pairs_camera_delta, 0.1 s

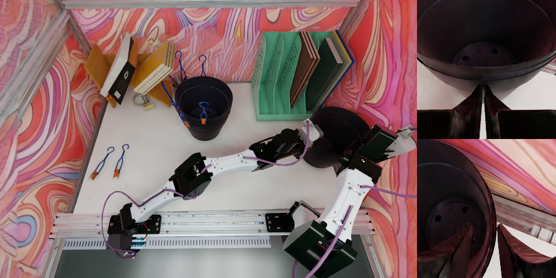R 543 48 707, 77 -12 63, 38 88 -29, 28. L 394 19 779, 92 -26 29, 37 80 -47, 3. Camera 849, -1 -50 -86

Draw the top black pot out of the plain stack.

R: position x=+2 y=+2 z=-1 rotation rx=+0.3 ry=+1.1 rz=+0.8 grip=-1 | L: position x=-2 y=+6 z=+10 rotation rx=-1.0 ry=-1.5 rz=+0.9 grip=-1
